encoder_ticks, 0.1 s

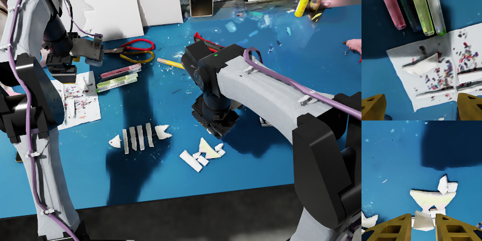R joints 31 107 79 -62 0 76, 292 -55 79, -1 0 -100, -71 -71 0, 18. L joints 10 143 136 -84 0 99, 470 318 77, -2 0 -100, -100 -3 2, 62. Camera 0 -5 719, 44 4 -90, 2 -100 -3
2399,3265,2942,1344,2045,2910,18,2165,3680,3597,1093,2043,3170,62

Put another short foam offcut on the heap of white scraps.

2378,3264,2936,1349,2046,2879,13,2154,3648,3549,1115,2044,3120,62
